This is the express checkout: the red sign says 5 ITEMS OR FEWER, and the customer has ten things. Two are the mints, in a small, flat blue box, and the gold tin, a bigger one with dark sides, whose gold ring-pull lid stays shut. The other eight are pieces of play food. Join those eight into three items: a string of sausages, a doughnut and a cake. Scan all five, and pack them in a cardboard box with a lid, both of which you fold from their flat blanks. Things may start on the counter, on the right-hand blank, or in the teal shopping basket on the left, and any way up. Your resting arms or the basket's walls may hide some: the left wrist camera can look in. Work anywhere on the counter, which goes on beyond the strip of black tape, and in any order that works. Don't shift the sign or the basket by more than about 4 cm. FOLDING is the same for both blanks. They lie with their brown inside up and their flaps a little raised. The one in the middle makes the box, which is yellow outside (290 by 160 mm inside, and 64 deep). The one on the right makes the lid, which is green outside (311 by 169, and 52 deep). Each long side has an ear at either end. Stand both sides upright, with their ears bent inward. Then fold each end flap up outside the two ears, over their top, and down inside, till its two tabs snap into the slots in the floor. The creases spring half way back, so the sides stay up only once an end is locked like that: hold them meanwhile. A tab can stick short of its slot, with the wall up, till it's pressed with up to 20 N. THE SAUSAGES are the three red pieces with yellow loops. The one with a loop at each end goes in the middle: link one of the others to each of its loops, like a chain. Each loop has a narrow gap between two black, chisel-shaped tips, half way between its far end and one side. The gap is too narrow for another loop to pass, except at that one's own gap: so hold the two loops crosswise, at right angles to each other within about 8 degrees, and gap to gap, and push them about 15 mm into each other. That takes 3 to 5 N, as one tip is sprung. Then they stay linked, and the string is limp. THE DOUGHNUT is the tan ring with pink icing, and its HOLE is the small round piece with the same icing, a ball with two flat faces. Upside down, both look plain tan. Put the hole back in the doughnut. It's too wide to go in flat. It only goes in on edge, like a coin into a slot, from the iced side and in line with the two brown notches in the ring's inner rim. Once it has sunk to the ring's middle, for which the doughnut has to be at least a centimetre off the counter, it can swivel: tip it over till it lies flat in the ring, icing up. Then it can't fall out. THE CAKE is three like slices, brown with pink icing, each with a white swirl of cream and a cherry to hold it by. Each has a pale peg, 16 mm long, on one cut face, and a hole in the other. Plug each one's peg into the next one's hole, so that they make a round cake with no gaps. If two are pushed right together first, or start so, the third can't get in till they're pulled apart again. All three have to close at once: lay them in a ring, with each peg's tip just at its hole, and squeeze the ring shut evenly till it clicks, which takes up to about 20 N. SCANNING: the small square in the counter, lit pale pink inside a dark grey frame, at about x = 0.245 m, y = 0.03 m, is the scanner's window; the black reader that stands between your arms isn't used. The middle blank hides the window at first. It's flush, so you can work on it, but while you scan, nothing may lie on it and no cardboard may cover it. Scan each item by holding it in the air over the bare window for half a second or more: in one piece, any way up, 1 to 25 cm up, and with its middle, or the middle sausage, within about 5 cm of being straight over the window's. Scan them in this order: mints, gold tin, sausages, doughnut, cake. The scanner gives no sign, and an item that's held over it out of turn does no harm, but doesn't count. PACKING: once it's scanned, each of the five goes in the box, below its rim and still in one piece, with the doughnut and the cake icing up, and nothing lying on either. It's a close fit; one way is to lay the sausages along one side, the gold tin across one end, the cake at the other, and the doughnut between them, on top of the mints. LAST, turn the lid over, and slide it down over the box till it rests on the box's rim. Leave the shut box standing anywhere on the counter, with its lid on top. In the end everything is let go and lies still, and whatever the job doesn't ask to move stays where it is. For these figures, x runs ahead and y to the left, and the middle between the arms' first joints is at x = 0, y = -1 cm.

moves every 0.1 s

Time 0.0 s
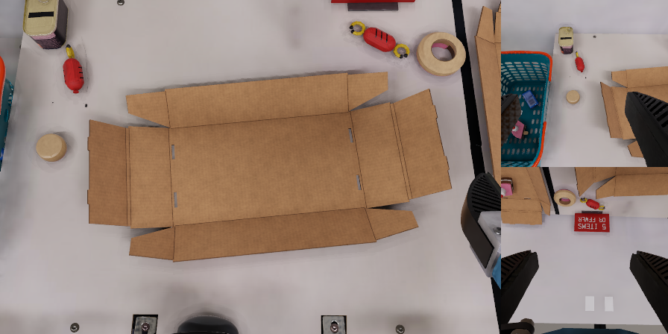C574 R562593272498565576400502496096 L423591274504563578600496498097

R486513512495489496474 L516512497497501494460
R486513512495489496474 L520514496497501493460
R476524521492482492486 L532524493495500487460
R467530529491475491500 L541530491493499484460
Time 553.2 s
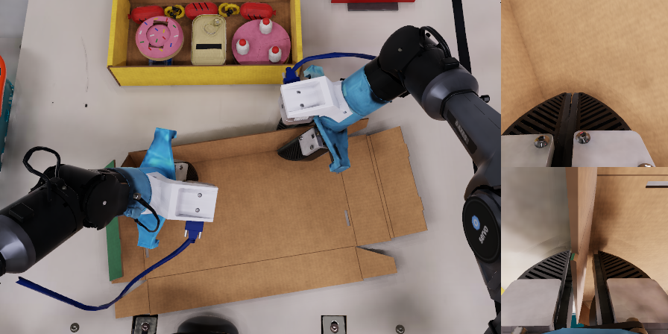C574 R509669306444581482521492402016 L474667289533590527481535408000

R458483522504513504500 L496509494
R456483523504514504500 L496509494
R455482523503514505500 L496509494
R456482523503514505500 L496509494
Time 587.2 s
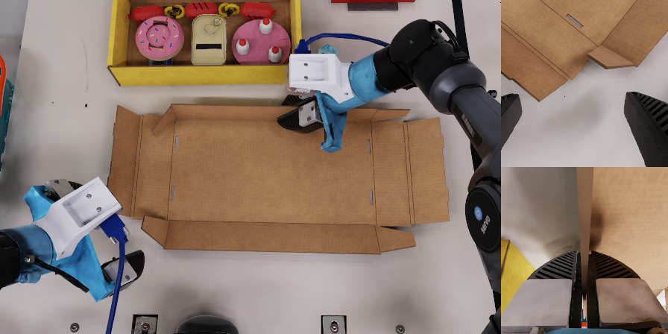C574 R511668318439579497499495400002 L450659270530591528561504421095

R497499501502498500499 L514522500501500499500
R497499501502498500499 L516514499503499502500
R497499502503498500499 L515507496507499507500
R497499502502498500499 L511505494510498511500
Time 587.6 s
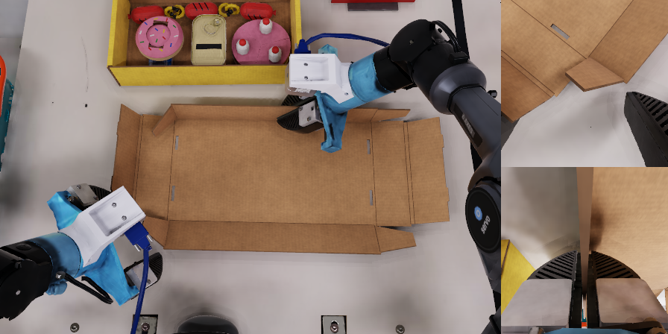C574 R511668318439579497499495400002 L456662270527591532560510421095

R497500502502498500499 L508504493511497514500
R497499501 L507503494511495515500
R498499502 L507503496509492515500
R497499502 L507504497507489516500
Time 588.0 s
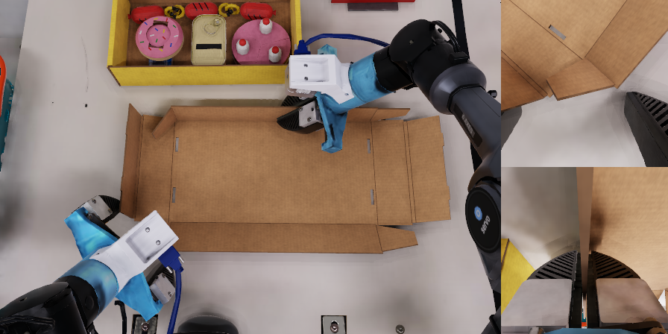C574 R511668318439579496501496400002 L458663268508589544560531426095

R497499502 L505503499505491510500
R497499502 L503502500502495505500
R497499502 L504500508500495504500
R497499502 L506498516499493506500
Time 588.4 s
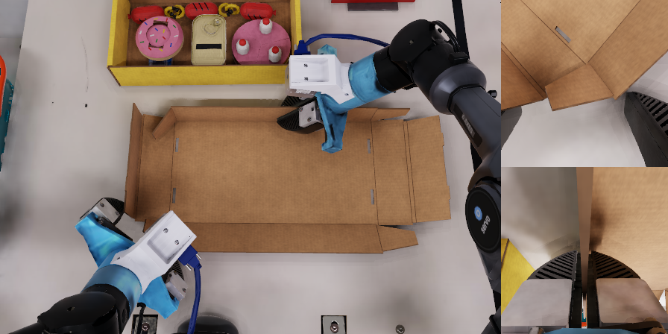C574 R511668318439579496501496400002 L460662269498588547563538432095

R498499502 L506495522497493502500
R498499502 L506494523494496497500
R498500501 L505495517495498496500
R497500499 L507495515493498492500
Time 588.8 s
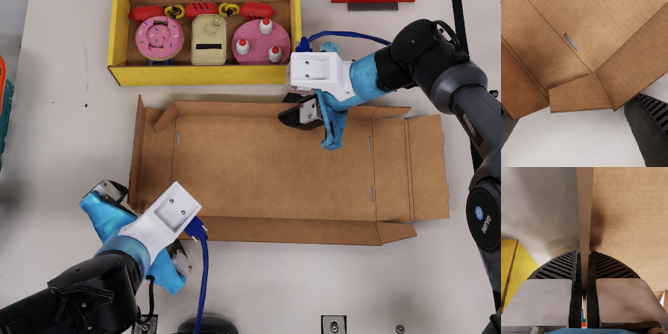C574 R512668320439579499498498400002 L461660274495591542566534433095

R497500497 L509495516490498488500
R497500497 L509497514492498489500
R497500497 L509498514495500491500
R497499497 L509499515497500492500
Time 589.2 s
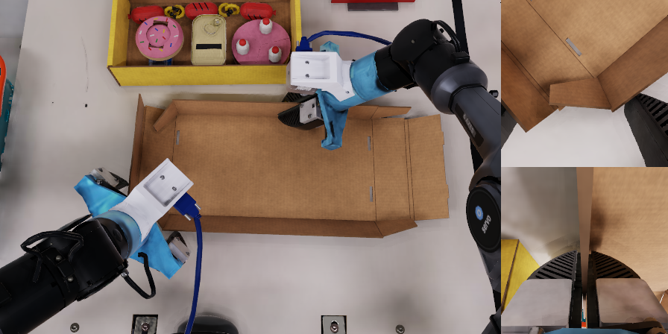C574 R512668320439579499498498400002 L461659277502595532570522432095

R497500497 L509498516497500492500
R497500497 L509499517498500492500
R497500497 L508499517498500493500
R497500497 L508499517499500493500
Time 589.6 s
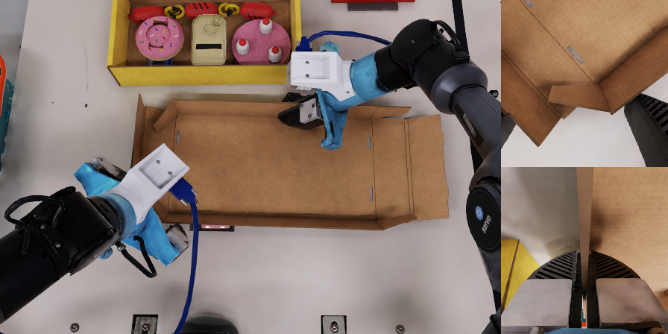C574 R512668320439579499498498400002 L462659279507596527570515431095

R497500497 L508499516499499494500
R497500497 L507499513500499495500
R497500497 L506499511501499496500
R497500496 L506499509502499496500
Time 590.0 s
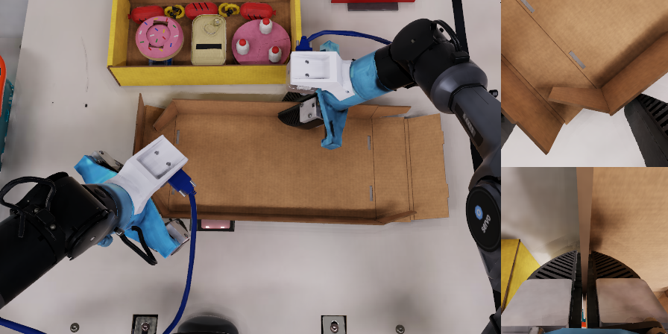C574 R512668320439579500498498400002 L462659281509596525571512430095

R498499496 L506499509502499497500
R498500496 L506499509502499497500
R498500497 L506499509502499497500
R498499497 L506499509502499497500
R498499496 L506499509502499497500
R498500496 L506499509502499497500
R498500496 L505499508502499497500
R498500496 L505499507503500497500
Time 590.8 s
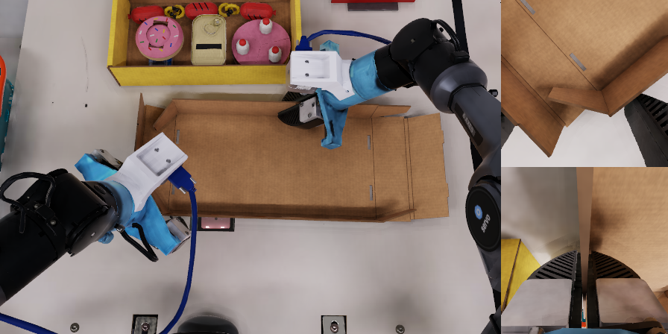C574 R512668320439579500498498400002 L462659282509596525571511431095

R498500496 L504498506502500498500
R498500496 L504498506502500498500
R498499496 L504498505502500498500
R498499496 L504498505502500498500
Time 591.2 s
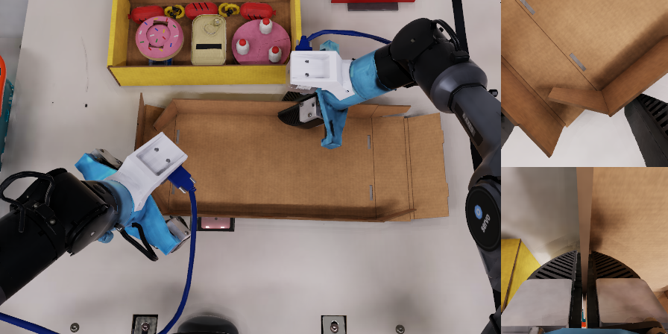C574 R512668320439579500498498400002 L462659282509596525571511431095

R498499496 L504498505503500498500
R498499496 L504498505503500498500
R498499496 L505498505502500498500
R498499497 L504498505502500498500
R498499497 L504498505503500498500
R498500497 L504498505503500498500
R498499497 L509496511505500501500
R498500497 L514494517508500504500
R498500497 L519493516510500506500
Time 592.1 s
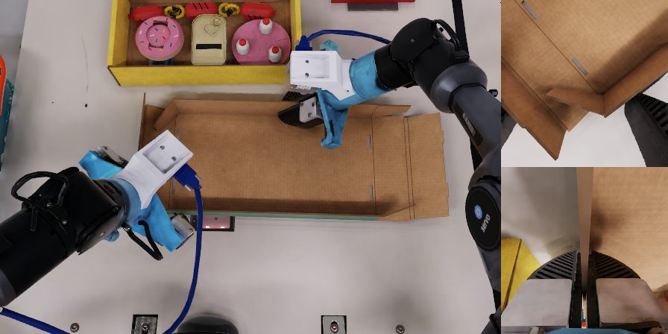C574 R512668321439579500499499400002 L463659283505596527571515431095

R498500497 L524492512511500506500
R498500496 L527491508511500505500
R498500496 L530491507510501503500
R498499496 L531493506507501500500
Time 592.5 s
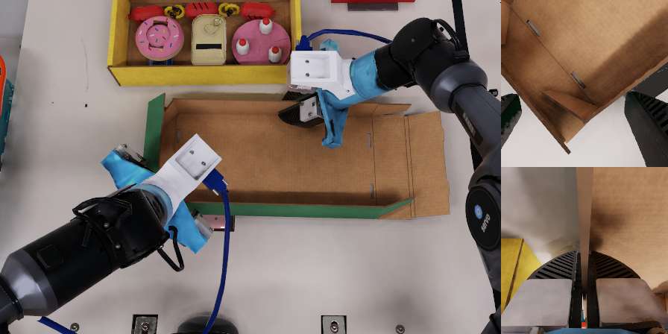C574 R512668321439579500499500400002 L468658285497594534569527433095

R498500495 L533495505504501497500
R497500495 L531498502499501492500
R497499495 L528501499495501488500
R497500495 L519499497492506486494
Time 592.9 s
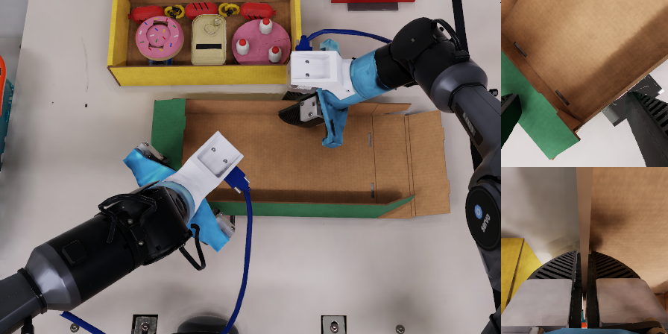C574 R512668321439579500499500400002 L476658285501594534570524432095

R497500495 L510497495490510486494
R497499495 L504495493489513486500
R498500495 L502496490488514486500
R498500495 L499497487487515487500
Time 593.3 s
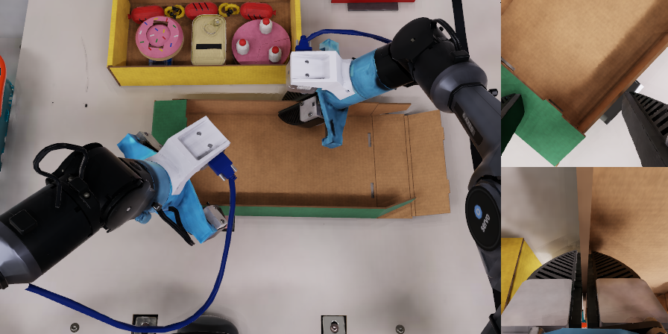C574 R512668321439579500500500400002 L477654285522595521564503423091

R498500495 L497498485486516488500
R498500495 L493501485488519493468
R498500496 L490504486490522498468
R500500497 L489507487492524501481
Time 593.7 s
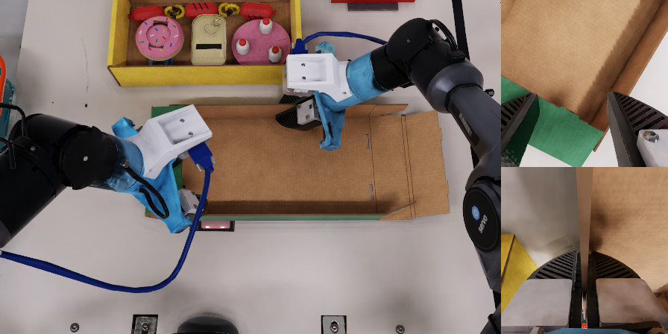C574 R511668319439579498502499400002 L476652286534593510548491413060

R502500500 L488508487492525502500
R502500501 L488508487492525502500
R502500501 L487508487492524502500
R503500501 L490508486492518502500
